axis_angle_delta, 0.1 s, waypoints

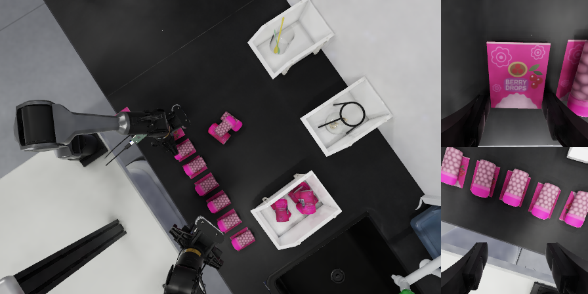R 179 -154 148, 19 10 -98, 32 -95 -3, 60. L 239 165 16, -11 1 -99, -4 -100 0, 53. Camera 336 -26 935, 4 6 -100, 82 -57 0

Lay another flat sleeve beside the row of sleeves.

right position: 0.0 0.0 0.0; rotation: -0.55 -0.20 -0.81 0.8; gripper: 6.0
left position: 0.2 0.0 0.5; rotation: -0.34 -0.94 -0.06 1.4; gripper: 4.9
